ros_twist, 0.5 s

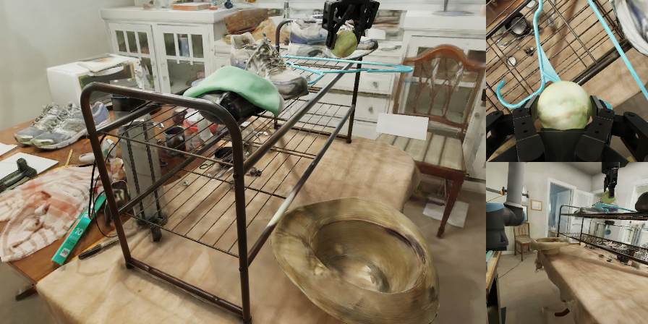R 515 -313 394, 15 -5 -99, -57 -82 -5, 60. Camera 279 522 553, 47 -73 -50, -85 -52 -3

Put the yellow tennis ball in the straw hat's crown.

twist: {linear: {x: -0.145, y: 0.167, z: -0.009}, angular: {x: -0.01, y: -0.07, z: 0.18}}
gripper: {position: 0.020}
